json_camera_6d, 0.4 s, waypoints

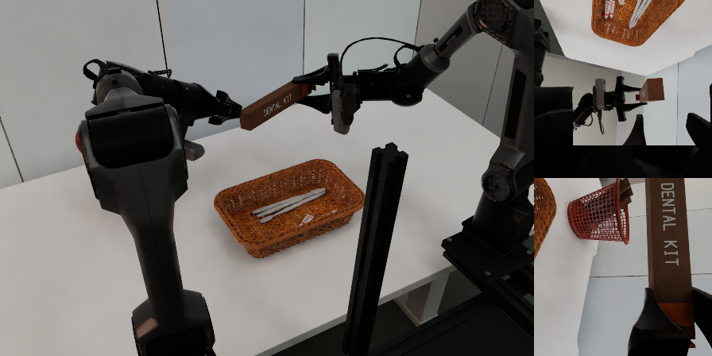R 67 -177 1112, -96 -4 29, -12 -85 -52, 35. L -77 -122 963, 60 2 80, -77 -27 58, 49. Camera 829, 0 -77 -63
{"right": {"position": [0.067, -0.177, 1.112], "rotation": [-0.262, 0.530, -0.806, -0.120, -0.847, -0.518], "gripper": 0.035}, "left": {"position": [-0.077, -0.122, 0.963], "rotation": [-0.228, 0.964, 0.140, -0.770, -0.266, 0.580], "gripper": 0.049}}

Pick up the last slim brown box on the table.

{"right": {"position": [0.067, -0.177, 1.112], "rotation": [-0.261, 0.531, -0.806, -0.120, -0.847, -0.518], "gripper": 0.030}, "left": {"position": [-0.024, -0.120, 1.031], "rotation": [-0.211, 0.968, 0.137, -0.753, -0.250, 0.609], "gripper": 0.051}}
